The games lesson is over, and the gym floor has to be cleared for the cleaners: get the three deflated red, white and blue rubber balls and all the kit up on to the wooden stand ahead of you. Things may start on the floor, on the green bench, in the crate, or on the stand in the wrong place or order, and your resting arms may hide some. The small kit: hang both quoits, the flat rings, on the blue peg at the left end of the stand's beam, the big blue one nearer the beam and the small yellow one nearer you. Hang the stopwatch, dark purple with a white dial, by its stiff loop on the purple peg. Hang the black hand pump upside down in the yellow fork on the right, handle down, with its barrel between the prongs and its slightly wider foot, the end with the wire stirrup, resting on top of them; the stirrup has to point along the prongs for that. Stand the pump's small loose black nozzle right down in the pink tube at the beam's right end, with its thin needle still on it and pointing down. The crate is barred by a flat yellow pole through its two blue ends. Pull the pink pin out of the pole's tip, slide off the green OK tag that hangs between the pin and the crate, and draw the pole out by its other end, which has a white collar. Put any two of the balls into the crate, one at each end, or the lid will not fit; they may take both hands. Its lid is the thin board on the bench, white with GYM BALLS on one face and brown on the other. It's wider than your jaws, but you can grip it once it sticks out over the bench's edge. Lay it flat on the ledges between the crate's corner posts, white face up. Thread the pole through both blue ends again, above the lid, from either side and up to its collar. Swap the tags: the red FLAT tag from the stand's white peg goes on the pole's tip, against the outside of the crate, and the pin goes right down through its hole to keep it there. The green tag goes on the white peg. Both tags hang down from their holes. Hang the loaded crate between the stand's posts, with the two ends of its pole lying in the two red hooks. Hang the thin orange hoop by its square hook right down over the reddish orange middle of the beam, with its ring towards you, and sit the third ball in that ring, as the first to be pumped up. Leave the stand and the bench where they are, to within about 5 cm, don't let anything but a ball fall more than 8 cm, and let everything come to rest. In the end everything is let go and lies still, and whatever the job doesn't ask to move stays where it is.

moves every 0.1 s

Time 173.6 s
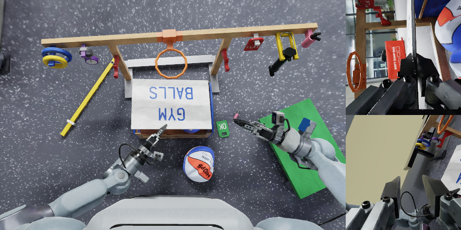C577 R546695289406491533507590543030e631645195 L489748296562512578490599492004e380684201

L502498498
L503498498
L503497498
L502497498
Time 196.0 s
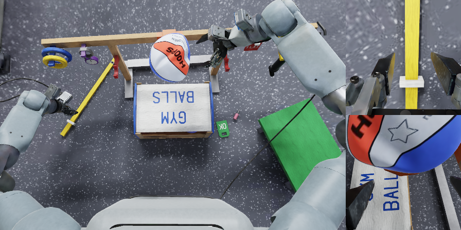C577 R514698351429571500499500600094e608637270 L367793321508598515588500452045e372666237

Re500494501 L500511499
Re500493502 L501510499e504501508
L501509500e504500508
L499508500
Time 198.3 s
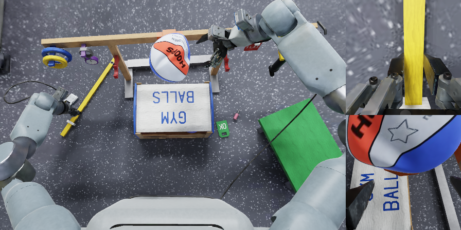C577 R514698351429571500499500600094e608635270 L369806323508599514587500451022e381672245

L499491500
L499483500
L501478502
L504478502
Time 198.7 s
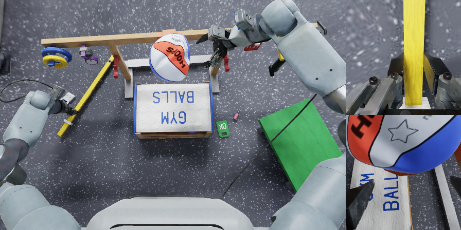C577 R514698351429571500499500600094e608635270 L367799322508599514588500452022e377669243

L505479502
L503480502
L504488502
L503495503
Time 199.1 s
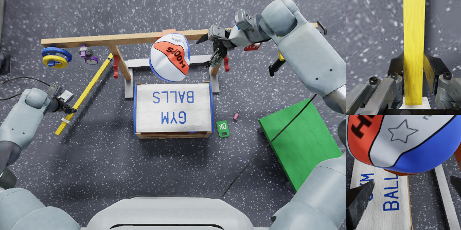C577 R514698351429571500499500600094e608635270 L368793322508599514587500451022e373665240

L502499501
hold
hold
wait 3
R500510499500502503460 L493496496501503500490
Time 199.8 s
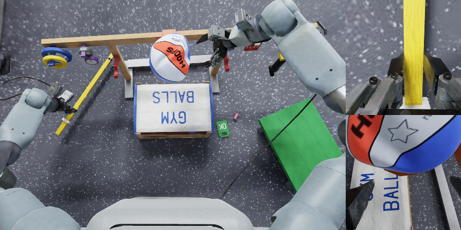C577 R514698351429570500500499600089e608636269 L368793323509599515587500451022e372665240

R499520498501504506460 L484492491501507500490
R500532494501506507460 L474490484499509501490
R498534493501506509465 L473488483499510501490
R498535491501506509477 L471487485500510501490
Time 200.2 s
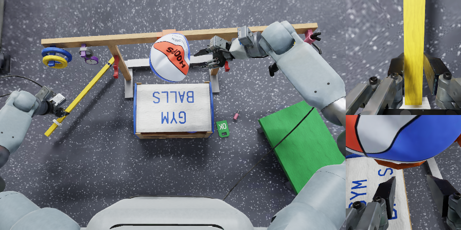C577 R514709350422562508508497600037e612644264 L359788317511599513579500439022e369660237

R499535491501506509489 L471487484500511501490
R499534489501506509500 L472487485500511500490
R499535489501507509500 L470485485500511500490
R499534487501507509500e502528480 L468484488500511501490
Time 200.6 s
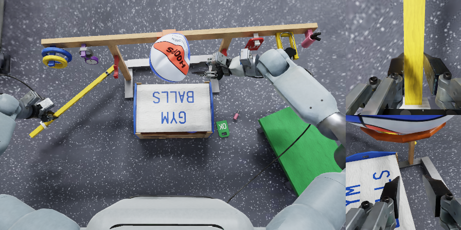C577 R514723347415550518518496598031e614652257 L349782311513598512567500426022e365655234

R499534486501506509500e500528480 L469483490500512501490
R500534486501506509500 L477483496500515500490
R501535487500507508500 L482484500500517500490
R500534486501507509500 L491486505500517500490
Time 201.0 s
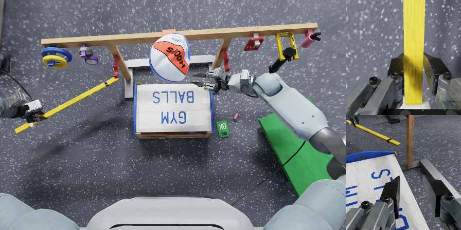C577 R514735342412538527528496596031e614662250 L341775310516598508548500412022e365652236

R500533485501506509500 L496488507500517501490
R502534484500506508500 L499489509500518500490
R502532485501507508500 L501490509500517500490
R501521490500504505500 L499494506500509501490
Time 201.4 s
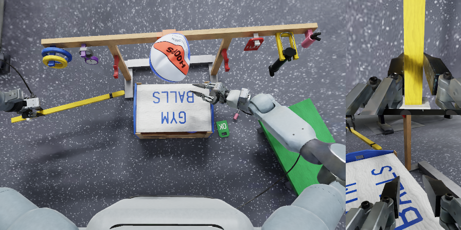C577 R514745337410527535536498593031e611670245 L342771313518598505526500403022e367652241

R501519490500503504500e493518488 L499494505500510500490
R501516493501504505500e491520487 L500493505500515500490
R501517491499503503500 L500494506500510500490
R501507496 L504495504500507500490
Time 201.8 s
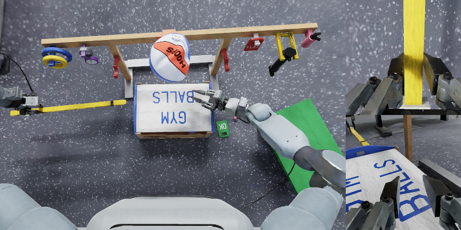C577 R515752333410523538539500592031e609676241 L342768315519598502511500401022e369652245

R501499502 L507496503500508501490
L509496504500508500490
L509498503500504500490
Re498506494 L508500500
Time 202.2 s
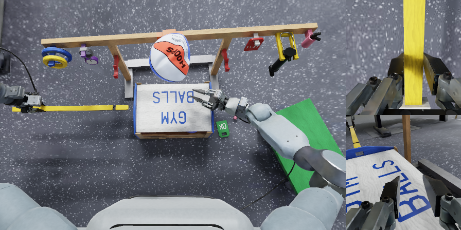C577 R515752334411523539540500592031e609676241 L346767317519598500502500400022e368651245

Re497507493 L508501499
L508502498
L507502499
L506501499
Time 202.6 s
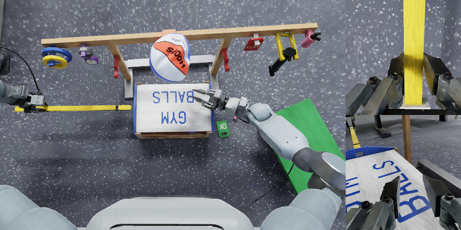C577 R515752334411522539540500592031e608678240 L348767317519598500502500400022e367650244

L503501499
L500501498
L499502498
L499502499
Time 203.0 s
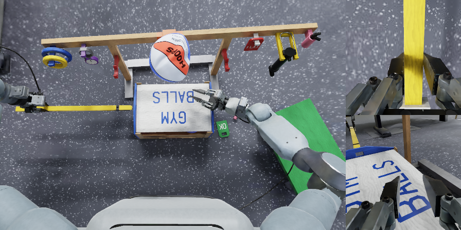C577 R515752334411523539540500592031e608678239 L349767317519598500502500400022e367650243

hold
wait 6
L502501501
L505502502
L508501502
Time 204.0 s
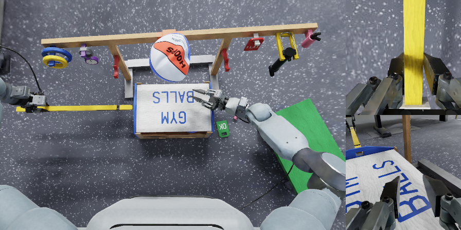C577 R515752334411523539540500592031e608678239 L350767317518598500502500400022e367650244

L511501501
L511500500
L509499499
L508499500
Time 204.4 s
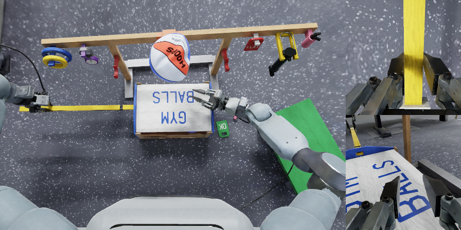C577 R515752334411523539540500592031e608678239 L354768317518598500502500400022e367650243

L508500500
L509500500
L509499500
L506499500
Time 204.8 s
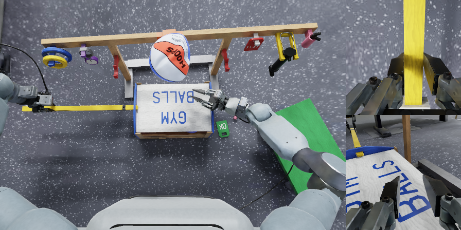C577 R515752334411523539540500592031e608678239 L357768317518598500502500400022e366649242

L502499500
hold
hold
hold
R506491500499504499540 L511499500
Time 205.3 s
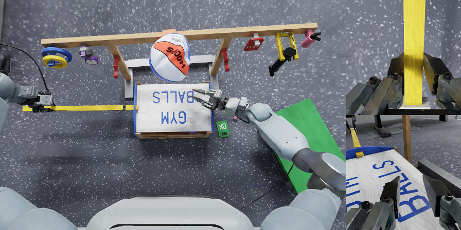C577 R515752334411523540541500591036e609677238 L357768317518598500502500400022e366649242

R513481501497508498540 L523499499
R518471500496509497536 L531499500
R516466500495510498517 L531499500
R513468499496509498507 L526499500
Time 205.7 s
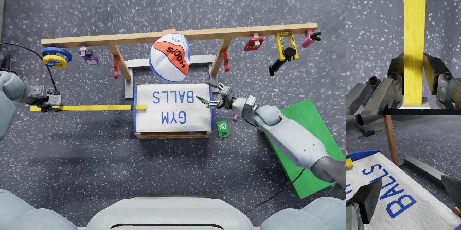C577 R524743336420531551554504584077e619667232 L367767317518598500502500400022e365648240

R513469498496508498500 L526499500
R516468500496510498500 L527499500
R516469502496510497500 L526500500
R515470501496509497500 L526500500
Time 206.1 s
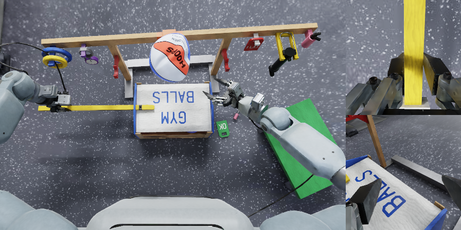C577 R532732337430538560567507574077e626657225 L376767317518598500502500400022e365648239

R517468504496510498500e511479484 L527500500
R517470505496510498500e509482485 L527499500
R516471505496510497500 L527499500
R518471507496510497500 L529499500
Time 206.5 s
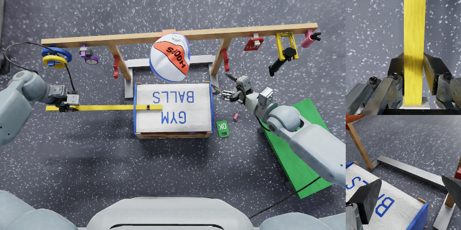C577 R541722339442546567578508562077e630649220 L386767318518598500503500400022e365648239

R517471508497509497500 L527500500
R518472510497510497500 L528500500e502508500
R520472510497511497500 L528500500e503508500
R518473510498510497500 L528499500
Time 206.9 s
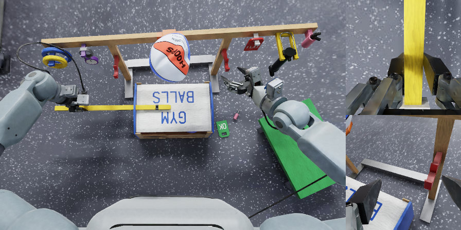C577 R549713343454552572586508550077e632643218 L395767318518598500503500400022e366650239

R519474511497510497500 L530498501500500500490
R522475513496511497500 L533498501
R516480511499507498500 L527498502
R516484510500507498500 L527499502
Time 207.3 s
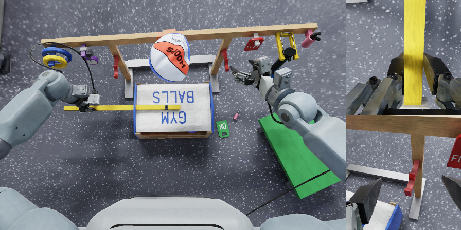C577 R558705347467558575593506536077e633640218 L406767318517598500503499400022e367652242

R523487511497510497500 L531499501
R526485516498511497500 L541499502
R525486519499511497500 L540498502
R527493519498511497500 L538499501
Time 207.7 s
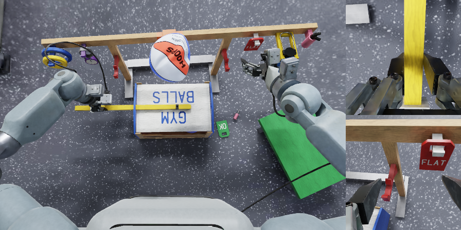C577 R569701353482562576598502521077e632642221 L420767318517598500503499400022e370655245

R527493520498511497500 L538498501
R523501523498509498500 L534498501e510513507
R516506527499507499500 L530499501e510513506
R509512524500504499500 L519499500
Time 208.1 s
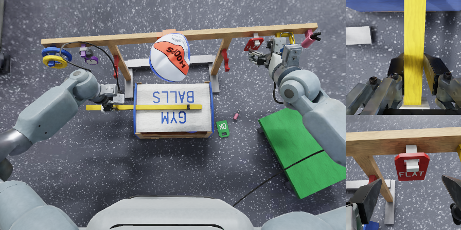C577 R576702363493564576600500509077e629648227 L432767318517598500503499400022e373659248

R503514520 L508498501
R500511510 L501499501501500501536
R501504503e500496504 L501499501501500501537
Re502493502 L502499500500501500528
